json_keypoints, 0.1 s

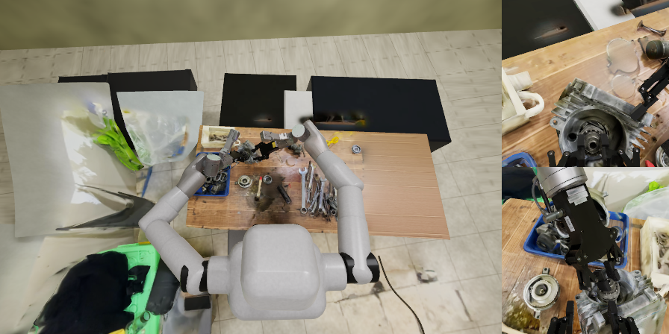R 509 25 148, -12 83 -55, 99 14 -1, 40. L 527 91 116, 48 -49 -73, -54 -82 20, 18. Camera 75 59 1220, 32 -1 -95, -6 -100 -1
{"right": {"points": [524.0, -74.6, 214.1, 479.5, 20.5, 148.8, 538.7, 28.8, 148.0]}, "left": {"points": [469.5, 150.4, 203.4, 516.6, 75.5, 120.2, 537.2, 106.7, 112.4]}}

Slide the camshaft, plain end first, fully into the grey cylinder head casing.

{"right": {"points": [525.0, -73.4, 217.9, 480.2, 22.1, 153.1, 540.3, 30.7, 152.7]}, "left": {"points": [468.4, 150.6, 202.5, 519.8, 83.4, 116.8, 530.5, 99.7, 112.8]}}
